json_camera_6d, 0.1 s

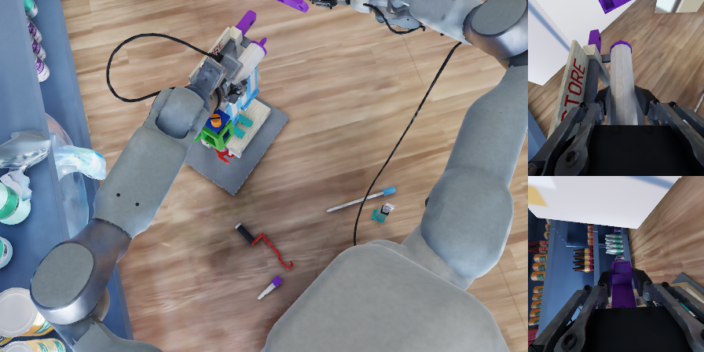R 56 -443 1206, -92 -20 34, 30 23 93, 34. L -62 -231 1177, 30 -41 86, 82 57 -2, 43. Camera 1433, 0 -27 -96
{"right": {"position": [0.056, -0.443, 1.206], "rotation": [0.264, -0.953, 0.150, 0.297, 0.228, 0.927], "gripper": 0.034}, "left": {"position": [-0.062, -0.231, 1.177], "rotation": [0.483, -0.714, -0.506, 0.821, 0.570, -0.021], "gripper": 0.043}}

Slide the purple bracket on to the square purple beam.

{"right": {"position": [0.034, -0.435, 1.219], "rotation": [0.284, -0.937, 0.205, 0.172, 0.260, 0.950], "gripper": 0.000}, "left": {"position": [-0.062, -0.231, 1.177], "rotation": [0.483, -0.714, -0.506, 0.821, 0.571, -0.021], "gripper": 0.000}}
